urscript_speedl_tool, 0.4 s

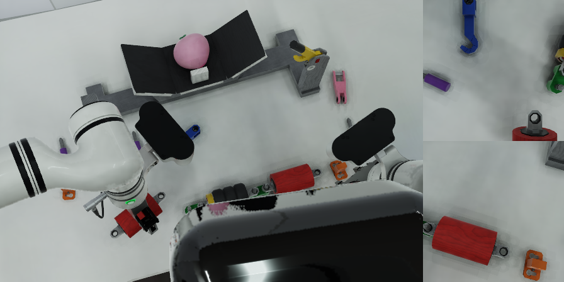R 237 860 273, -11 94 32, 81 -10 57, 33. L -119 852 211, -1 100 0, 65 1 -76, 42. Camera 922, 0 93 37, 100 0 0

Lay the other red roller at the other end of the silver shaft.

speedl(in_tool([-0.034, 0.039, 0.012, 0.00, 0.12, 0.67]), a=5) # right
rq_move(102) # right
speedl(in_tool([0.048, 0.028, 0.006, -0.01, 0.00, 0.71]), a=5) # left
rq_move(255) # left
